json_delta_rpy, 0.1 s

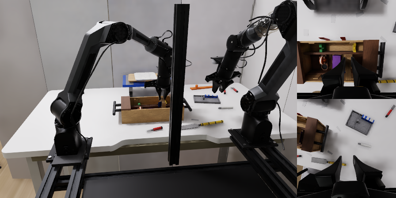R 231 -270 130, 32 9 -94, 27 -96 0, 31. L 287 -37 83, 27 1 -96, 0 -100 -1, 15. Camera -617 126 475, 91 -10 -40, -11 -99 0

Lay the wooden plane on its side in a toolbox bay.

{"right": {"grip": 0.32}, "left": {"position": {"x": -0.5, "y": -0.6, "z": -2.7}, "grip": 0.00}}
